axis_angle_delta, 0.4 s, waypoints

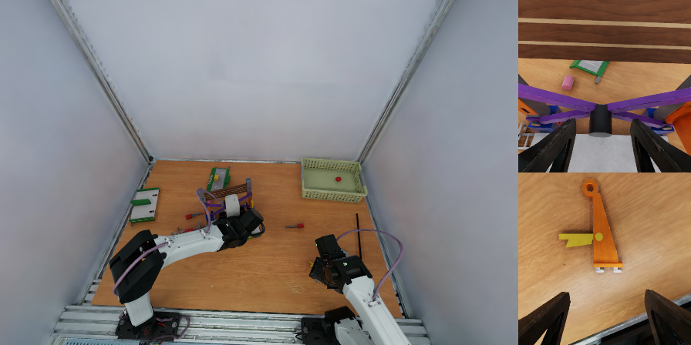R 148 -290 91, 18 -9 -98, -47 -88 -1, 65. L 376 63 133, 83 28 -48, 32 -95 0, 49. Camera -51 -64 895, 63 2 -77, 3 -100 0

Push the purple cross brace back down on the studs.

right position: 0.0 0.0 0.0; rotation: 0.41 0.33 -0.85 0.1; gripper: 6.6
left position: 0.7 0.5 -1.5; rotation: 0.68 0.47 -0.57 1.6; gripper: 4.8
